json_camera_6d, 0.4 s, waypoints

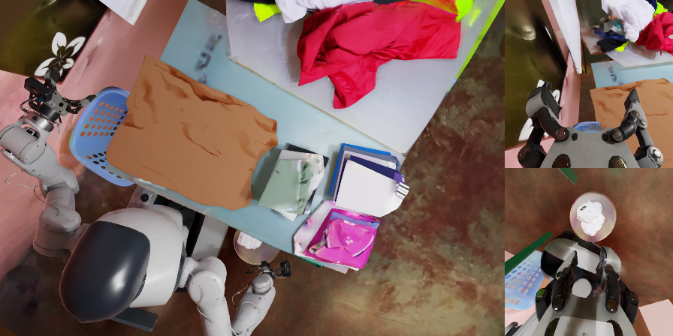R 70 486 1636, 11 -14 98, 18 98 12, 40. L -533 -267 1007, 57 -80 19, 80 59 9, 121. Camera 1419, 2 11 -99
{"right": {"position": [0.070, 0.486, 1.636], "rotation": [0.978, -0.162, -0.135, 0.179, 0.976, 0.121], "gripper": 0.040}, "left": {"position": [-0.533, -0.267, 1.007], "rotation": [0.189, -0.102, -0.977, 0.803, 0.589, 0.093], "gripper": 0.121}}

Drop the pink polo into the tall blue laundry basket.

{"right": {"position": [0.125, 0.500, 1.490], "rotation": [0.947, -0.153, -0.281, 0.198, 0.971, 0.138], "gripper": 0.040}, "left": {"position": [-0.533, -0.267, 1.007], "rotation": [0.189, -0.102, -0.977, 0.803, 0.589, 0.093], "gripper": 0.121}}
